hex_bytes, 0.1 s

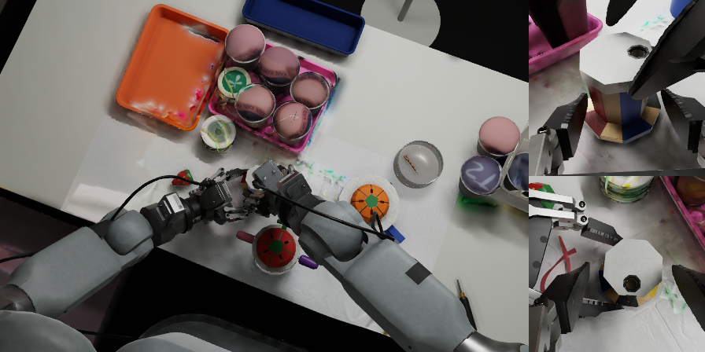R -9 1247 246, -35 83 43, 78 0 62, 69. L -18 1296 244, 75 52 40, 47 0 -88, 60. Camera 1317, 0 98 20, 100 0 0

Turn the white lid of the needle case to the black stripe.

81F7F174F8608677B94F58188027B7800800800644
